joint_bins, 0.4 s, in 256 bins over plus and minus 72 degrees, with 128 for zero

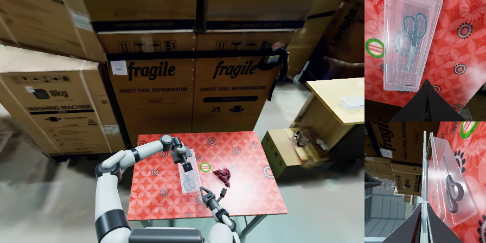R joints 48 38 13 -134 100 25 -12, 358 -149 88, 85 52 -7, 2 -16 -99, 7. L joints -75 21 -73 -83 -15 -14 -77, 458 -28 214, 0 0 -100, -38 92 0, 0. Camera -103 -41 1169, 68 1 -74, 1 -100 0

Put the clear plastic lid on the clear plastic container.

129 129 130 128 129 129 127 61 128 128 128 128 128 128 128 0
